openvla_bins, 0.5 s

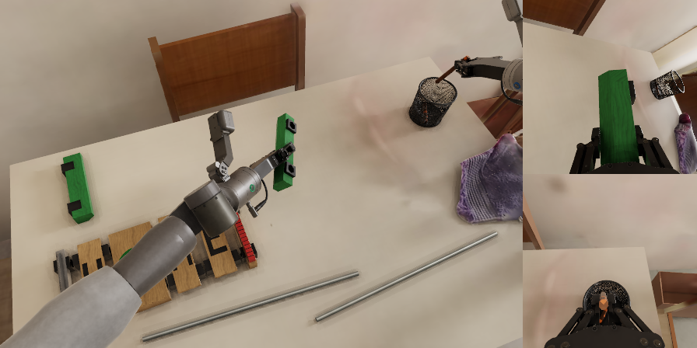R 428 -237 864, -27 -36 89, 95 -28 17, 9. L 42 -48 848, 48 -42 77, 70 -34 -63, 40. Camera 811, 0 -53 -85

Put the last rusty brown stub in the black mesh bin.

131 127 143 128 128 128 0 128 128 128 128 128 128 0
